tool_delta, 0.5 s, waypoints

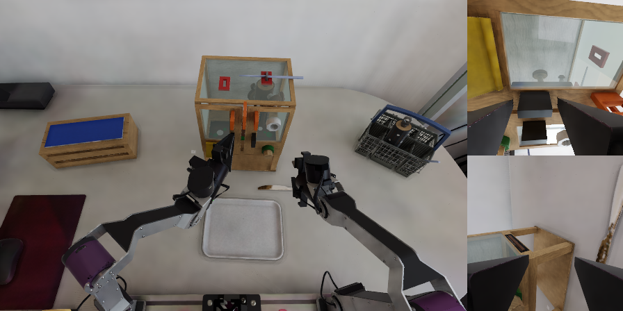R 200 709 378, -13 67 73, 3 74 -67, 55. L -2 612 421, 39 -1 92, -1 -100 0, 56. Camera 848, 1 85 52, 100 -1 0

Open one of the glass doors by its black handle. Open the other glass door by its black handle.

R438463477540491492501 L502500501501500500500
